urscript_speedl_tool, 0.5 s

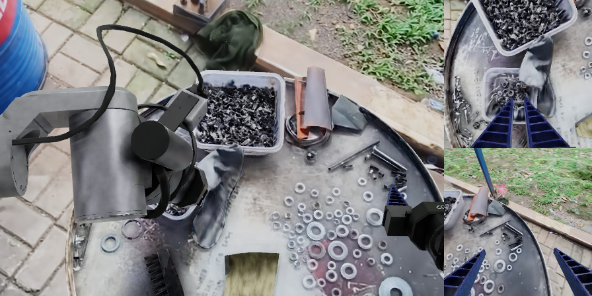R 288 652 271, 1 57 82, 100 1 -1, 103. L -61 694 302, 19 92 34, 87 0 -49, 18. Camera 764, 0 89 46, 100 0 0

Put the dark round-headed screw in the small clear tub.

speedl(in_tool([0.000, 0.000, 0.000, 0.00, 0.00, 0.00]), a=5) # right
rq_move(0) # right
speedl(in_tool([-0.013, -0.021, 0.050, 0.01, -0.01, 0.00]), a=5) # left
rq_move(228) # left
